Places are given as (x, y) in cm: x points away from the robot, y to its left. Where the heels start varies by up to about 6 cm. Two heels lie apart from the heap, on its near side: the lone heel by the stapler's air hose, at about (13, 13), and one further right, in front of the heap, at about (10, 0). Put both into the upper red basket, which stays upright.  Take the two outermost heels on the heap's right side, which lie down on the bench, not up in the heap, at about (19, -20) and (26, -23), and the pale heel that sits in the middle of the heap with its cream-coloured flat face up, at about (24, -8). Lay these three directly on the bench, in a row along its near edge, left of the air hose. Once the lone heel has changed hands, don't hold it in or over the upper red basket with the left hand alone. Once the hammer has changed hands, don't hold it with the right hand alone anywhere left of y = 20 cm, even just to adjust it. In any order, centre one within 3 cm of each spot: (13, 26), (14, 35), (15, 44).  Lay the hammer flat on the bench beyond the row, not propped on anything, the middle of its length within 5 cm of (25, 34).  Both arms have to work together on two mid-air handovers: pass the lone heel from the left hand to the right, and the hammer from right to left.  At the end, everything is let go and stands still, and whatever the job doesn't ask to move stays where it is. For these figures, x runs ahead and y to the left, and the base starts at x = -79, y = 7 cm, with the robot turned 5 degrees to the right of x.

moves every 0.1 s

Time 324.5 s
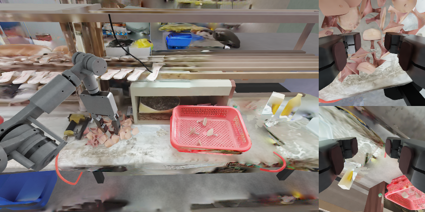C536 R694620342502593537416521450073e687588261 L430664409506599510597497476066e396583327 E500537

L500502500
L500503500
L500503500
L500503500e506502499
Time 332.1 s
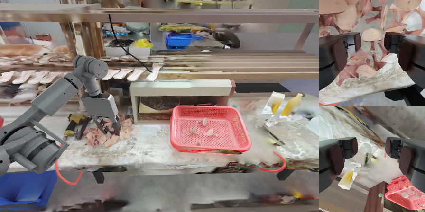C536 R694620342502593537416521450073e687588261 L430667409506599510597497476066e397586326 E500537

hold
hold
hold
hold
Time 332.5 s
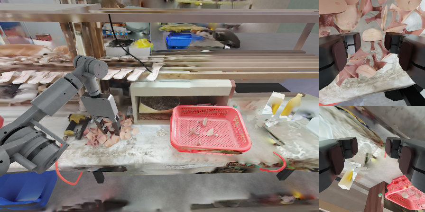C536 R694620342502593537416521450073e687588261 L430667409506599510597497476066e397586326 E500537

hold
hold
hold
hold
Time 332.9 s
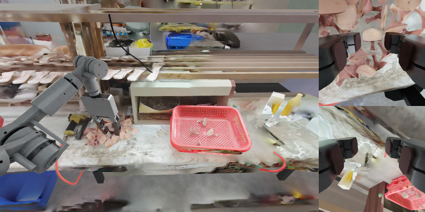C536 R694620342502593537416521450073e687588261 L430667409506599510597497476065e397586326 E500537

hold
hold
hold
hold
